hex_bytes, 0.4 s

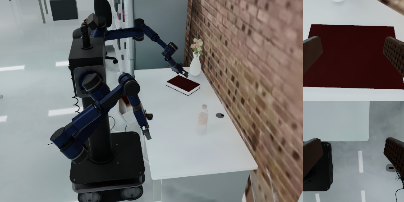R -15 917 1057, 29 96 5, 13 1 -99, 75. L 242 1052 1891, 46 74 50, 74 0 -67, 75. Camera 1169, 0 56 83, 100 0 0

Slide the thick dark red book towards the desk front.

8008008008008008000168DA7E7B5A81F613883005
